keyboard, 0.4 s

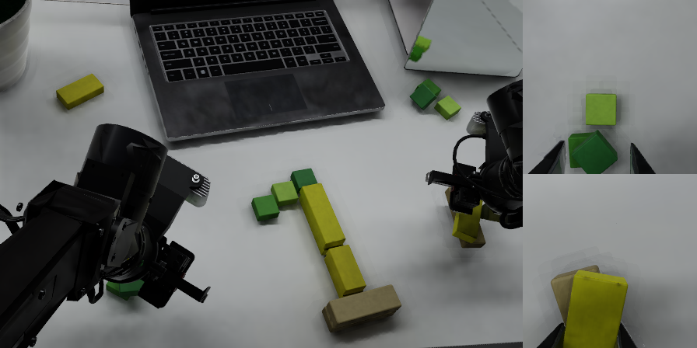R 398 667 426, 3 97 26, 99 1 -14, 32. L -4 642 308, 21 91 36, 87 0 -50, 41. Camera 708, 16 82 55, 98 -19 0

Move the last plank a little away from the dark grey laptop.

R> f19 w2 x16
